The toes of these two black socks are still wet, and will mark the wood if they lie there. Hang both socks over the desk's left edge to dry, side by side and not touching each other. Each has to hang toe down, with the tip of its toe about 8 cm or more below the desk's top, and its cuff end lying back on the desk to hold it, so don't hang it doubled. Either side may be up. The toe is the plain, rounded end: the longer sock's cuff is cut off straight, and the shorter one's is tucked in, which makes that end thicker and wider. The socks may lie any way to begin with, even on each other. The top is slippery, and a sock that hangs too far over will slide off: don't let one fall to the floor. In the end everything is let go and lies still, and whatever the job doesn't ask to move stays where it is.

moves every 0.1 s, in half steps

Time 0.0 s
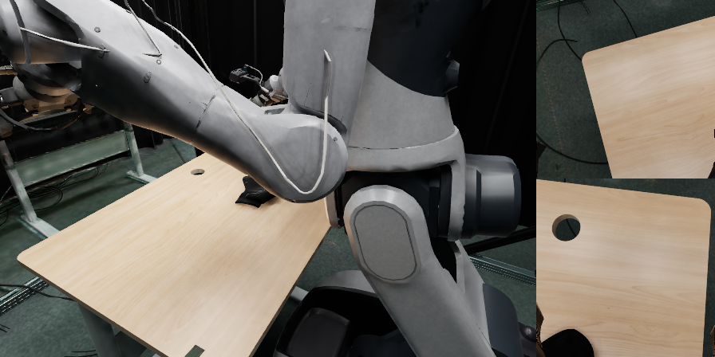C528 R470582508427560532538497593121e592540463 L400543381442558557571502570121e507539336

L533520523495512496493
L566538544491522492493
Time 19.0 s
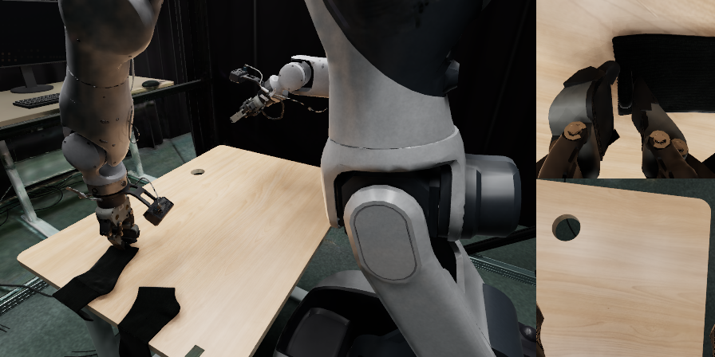C528 R470582508427560532538497593121e592540463 L413623390501600499484499401008e450497359

L503502508
L498500499
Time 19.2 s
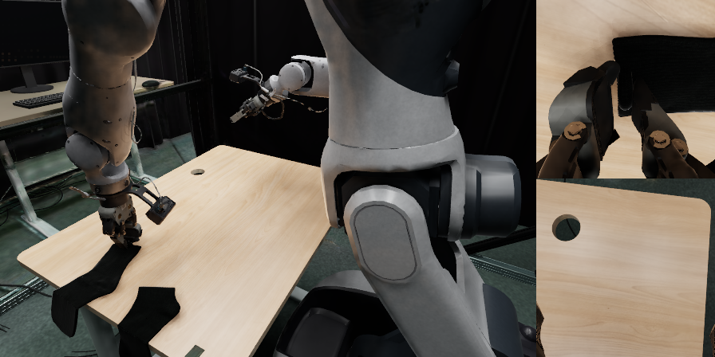C528 R470582508427560532538497593121e592540463 L413623391501600499484499401008e450498360

hold
hold
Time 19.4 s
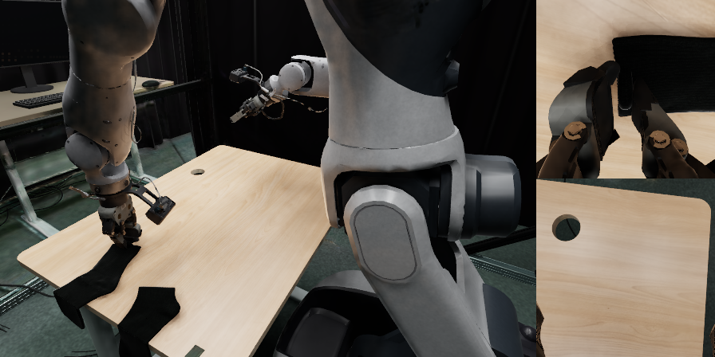C528 R470582508427560532538497593121e592540463 L413623391501600499484499401008e450498360

hold
hold
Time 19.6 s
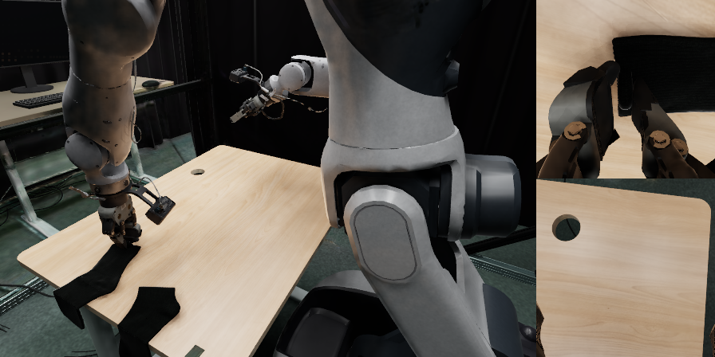C528 R470582508427560532538497593121e592540463 L413623391501600499484499401008e450498360

hold
hold
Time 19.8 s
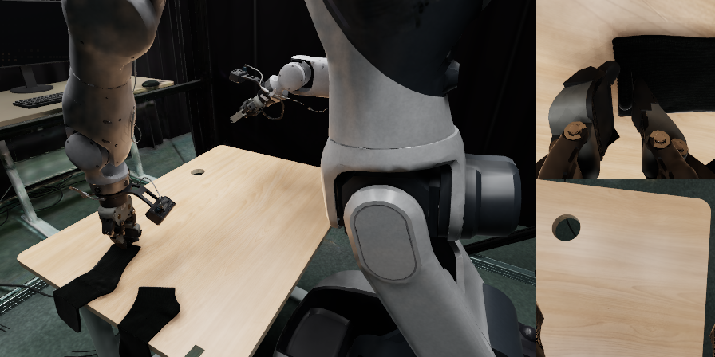C528 R470582508427560532538497593121e592540463 L413623391501600499484499401008e450498360

hold
hold
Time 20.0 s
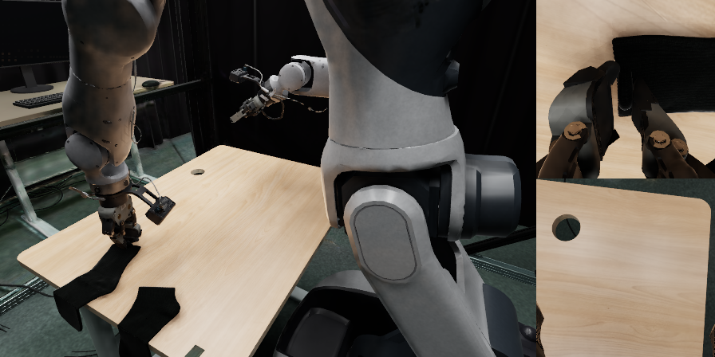C528 R470582508427560532538497593121e592540463 L413623391501600499484499401008e450498360

hold
hold
L500500500500500500514
